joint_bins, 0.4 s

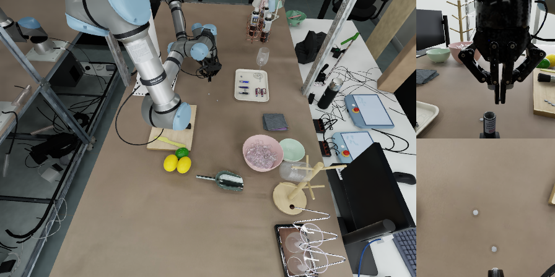R joints 25 -52 105 -102 105 -218, 361 -82 122, 0 0 -100, -95 -33 0, 7. L joints -17 -115 -80 -187 -86 -12, 349 22 125, 30 -89 -35, -95 -32 0, 12. Camera 417 -1132 1011, -3 57 -82, 100 6 0

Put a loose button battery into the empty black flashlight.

125 161 121 103 126 131 1 128 128 128 128 128 128 0
